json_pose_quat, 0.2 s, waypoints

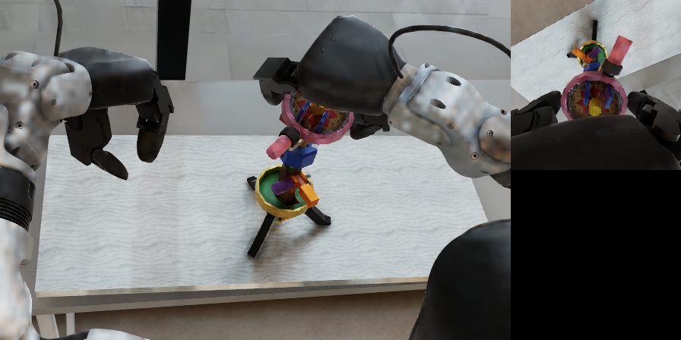R 320 33 291, 24 1 -97, 37 92 10, 74, tips -26 54 126, -25 139 118, -53 60 56. L 274 218 266, -26 -17 -95, 73 -68 -7, 22, tips 2 67 127, 1 96 130, 42 40 58. Camera -135 202 780, 61 -16 -78, -8 -99 14
{"right": {"position": [0.320, 0.033, 0.291], "rotation": [0.118, 0.194, 0.973, 0.029], "gripper": 0.074, "thumb": [-0.026, 0.054, 0.126], "index": [-0.025, 0.139, 0.118], "middle": [-0.053, 0.060, 0.056]}, "left": {"position": [0.274, 0.218, 0.266], "rotation": [0.026, 0.904, 0.398, -0.153], "gripper": 0.022, "thumb": [0.002, 0.067, 0.127], "index": [0.001, 0.096, 0.130], "middle": [0.042, 0.040, 0.058]}}

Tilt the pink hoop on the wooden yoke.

{"right": {"position": [0.313, 0.034, 0.287], "rotation": [0.163, 0.194, 0.967, 0.034], "gripper": 0.031, "index": [-0.025, 0.140, 0.118]}, "left": {"position": [0.274, 0.218, 0.265], "gripper": 0.027}}
